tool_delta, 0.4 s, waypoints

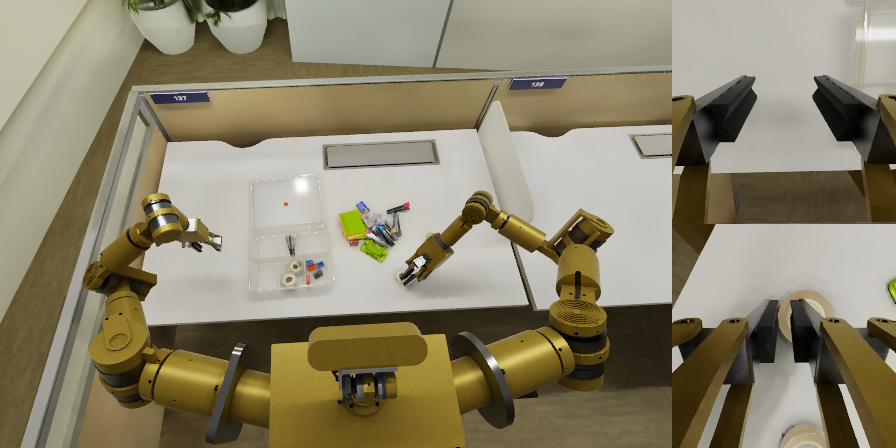R 242 1242 430, -38 90 -21, -49 0 87, 10. L -427 1114 496, 0 99 13, 100 -1 4, 51. Camera 1266, 0 89 47, 100 1 0

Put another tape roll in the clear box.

R511500477500500500490 L500500500500500500501
